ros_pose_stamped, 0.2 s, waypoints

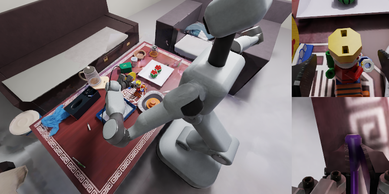R 147 -536 12, 4 31 -95, 99 -15 0, 14. L 485 49 197, 12 -76 -64, -99 -14 -2, 59. Camera -49 535 1035, 36 -43 -83, -76 -65 0
right_pose: {position: {x: 0.1473, y: -0.5362, z: 0.0118}, orientation: {x: -0.750, y: -0.643, z: -0.118, w: 0.103}}
right_gripper: {position: 0.0143}
left_pose: {position: {x: 0.4847, y: 0.0495, z: 0.1969}, orientation: {x: 0.681, y: -0.597, z: 0.325, w: 0.274}}
left_gripper: {position: 0.0594}

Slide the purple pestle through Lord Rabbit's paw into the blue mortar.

right_pose: {position: {x: 0.1476, y: -0.5355, z: 0.0199}, orientation: {x: -0.749, y: -0.643, z: -0.119, w: 0.103}}
right_gripper: {position: 0.0020}
left_pose: {position: {x: 0.4827, y: 0.0506, z: 0.2000}, orientation: {x: 0.679, y: -0.593, z: 0.334, w: 0.275}}
left_gripper: {position: 0.0603}
